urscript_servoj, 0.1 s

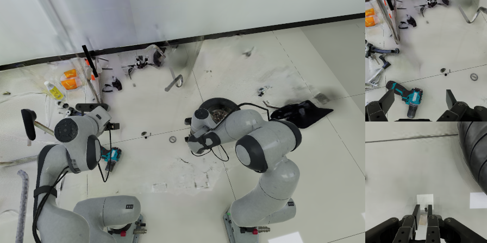R joints 7 18 19 -141 -12 156 26, 424 -76 26, 0 1 -100, 19 -98 -1, 16. L joints 4 -65 5 -162 1 126 7, 353 356 392, 50 -1 -87, 0 -100 1, 87. Camera -99 34 1256, 48 -3 -88, -1 -100 2
servoj([0.1248, 0.3104, 0.3236, -2.4572, -0.2113, 2.7308, 0.4454]) # right
rq_move(208) # right
servoj([0.0722, -1.1304, 0.0918, -2.8288, 0.0176, 2.2076, 0.1234]) # left
rq_move(1) # left

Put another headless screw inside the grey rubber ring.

servoj([0.1355, 0.3465, 0.3051, -2.4395, -0.2486, 2.7424, 0.4270]) # right
rq_move(209) # right
